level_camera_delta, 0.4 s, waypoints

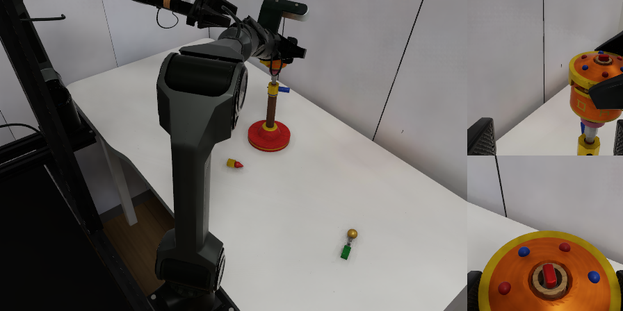R 101 417 798, 36 49 80, 91 2 -42, 65. L -10 375 878, 95 20 -22, -22 0 -97, 59. Camera 702, 0 69 72, 100 0 0

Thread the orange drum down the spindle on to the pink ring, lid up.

R500511501499499500490 L501500500500500501501
